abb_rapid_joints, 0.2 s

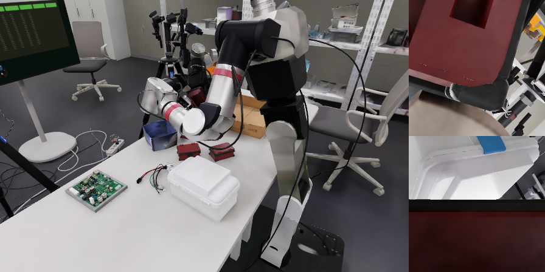R joints -64 -34 48 -83 -108 77 39, 258 57 292, -51 66 -54, -85 -31 42, 73. L joints -15 36 1 -109 -71 -63 117, 338 96 353, 26 -95 -18, 63 31 -71, 45. Camera -332 924 745, 46 -71 -53, -84 -54 0
T_ROB_R: MoveAbsJ [-64.2,-34.2,48.3,-83.5,-108.4,76.7,38.7], vmax, fine, tool0;
T_ROB_R: g_MoveTo 73.0;
T_ROB_L: MoveAbsJ [-14.8,35.5,1.3,-108.9,-70.6,-62.8,116.9], vmax, fine, tool0;
T_ROB_L: g_MoveTo 45.3;

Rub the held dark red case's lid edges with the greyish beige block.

T_ROB_R: MoveAbsJ [-64.1,-34.2,48.4,-83.5,-108.4,76.7,38.7], vmax, fine, tool0;
T_ROB_R: g_MoveTo 32.1;
T_ROB_L: MoveAbsJ [-15.7,34.9,1.4,-106.5,-70.0,-63.1,118.6], vmax, fine, tool0;
T_ROB_L: g_MoveTo 0.0;
